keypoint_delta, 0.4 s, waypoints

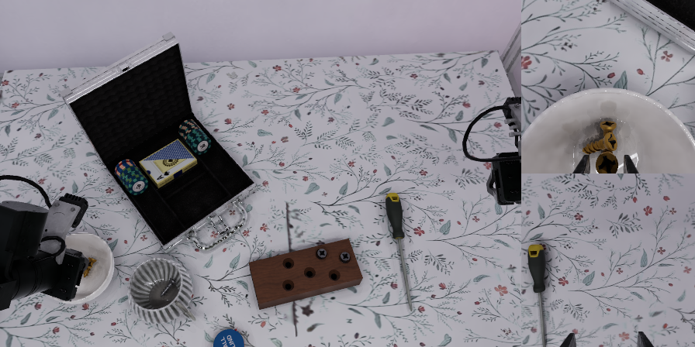R 350 636 338, -1 94 33, 100 0 4, 44. L -319 750 265, 15 88 44, 95 -1 -31, 23. Camera 811, -2 87 50, 100 2 0

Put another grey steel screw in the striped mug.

R500500500496500499505500500 L506449502510502491491502499
